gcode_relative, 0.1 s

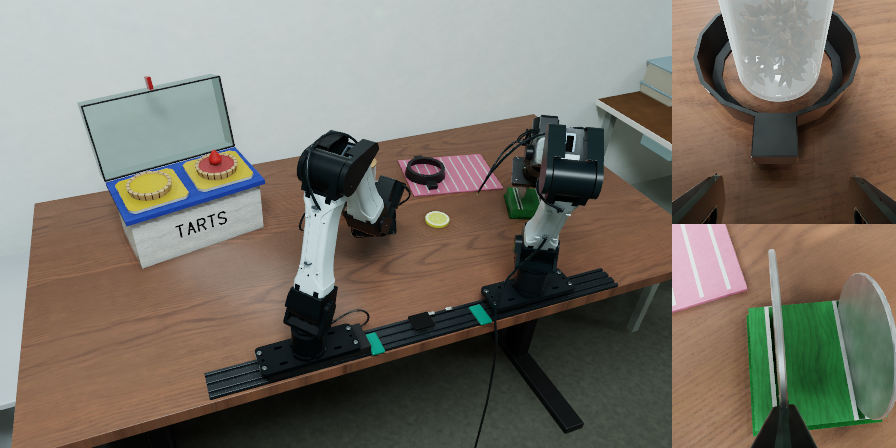R 268 -414 122, 60 -37 -71, -49 -87 3, 3. L 325 -11 55, 79 -22 -57, -27 -96 0, 57. Camera -728 453 922, 75 -27 -61, -33 -94 0

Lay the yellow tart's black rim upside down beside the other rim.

T1 G91 G1 X-0.1 Y-0.1 Z-3.8 A1.4 B-0.2 C-0.9 S0.0
T2 G91 G1 X0.0 Y0.0 Z0.0 A0.0 B0.0 C0.0 S56.0
